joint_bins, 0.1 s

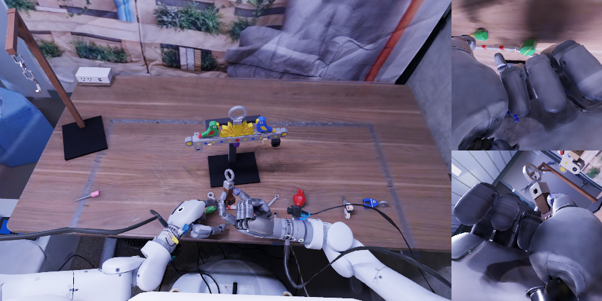R joints -47 -49 -53 -90 -145 -53 -44, 378 24 206, 75 57 33, 66 -67 -33, 15, tips -46 -153 236, -44 -175 237, -19 -135 143, 4 -133 146, 21 -137 140. L joints 36 66 83 -124 2 19 42, 373 44 34, 11 -57 -81, 98 20 -1, 33, tips -81 145 216, -81 188 217, -35 141 113, -14 141 110, 7 145 107. Camera 30 10 881, 58 4 -81, 6 -100 0

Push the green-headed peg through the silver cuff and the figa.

128 128 128 128 128 128 128 0 128 128 128 128 128 128 128 128 128 128 128 128 128 128 128 128 128 128 128 128 128 128 93 128 128 128 128 128 128 128 128 128 128 128 128 128 128 128
